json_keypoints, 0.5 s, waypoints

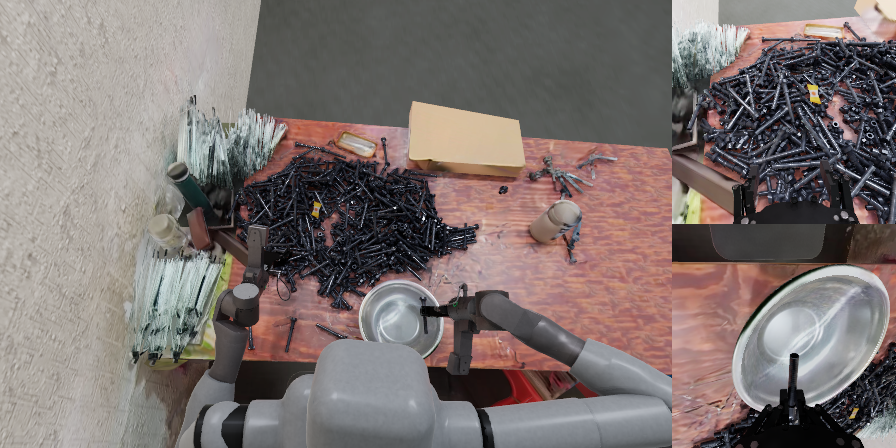R 291 -187 123, 23 35 -91, -2 93 36, 8. L 469 226 128, 80 -15 -58, -16 -99 3, 70. Camera -3 33 1217, 45 2 -89, 2 -100 -1
{"right": {"points": [263.3, -229.1, 231.8, 291.0, -200.3, 117.7, 290.5, -173.8, 127.8]}, "left": {"points": [372.8, 243.4, 197.5, 461.7, 181.1, 129.3, 476.1, 270.1, 126.6]}}

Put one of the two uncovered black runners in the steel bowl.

{"right": {"points": [264.5, -197.8, 183.1, 286.3, -152.9, 73.5, 283.1, -133.6, 82.9]}}
